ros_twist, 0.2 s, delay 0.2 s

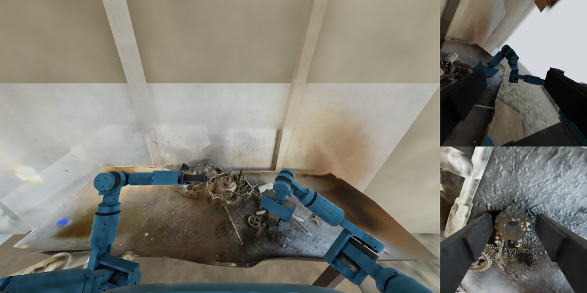R 485 -264 20, 0 0 -100, -65 -76 -1, 53. L 441 68 339, 0 -100 1, -70 1 71, 72. Base. Camera 53 2 697, 87 0 -49, 0 -100 0

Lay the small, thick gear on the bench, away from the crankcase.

right_twist: {linear: {x: 0.000, y: 0.000, z: 0.000}, angular: {x: 0.00, y: 0.00, z: 0.00}}
right_gripper: {position: 0.035}
left_twist: {linear: {x: 0.000, y: 0.000, z: 0.000}, angular: {x: 0.00, y: 0.00, z: 0.00}}
left_gripper: {position: 0.072}
cmd_vel: {linear: {x: 0.000, y: 0.000}, angular: {z: 0.00}}
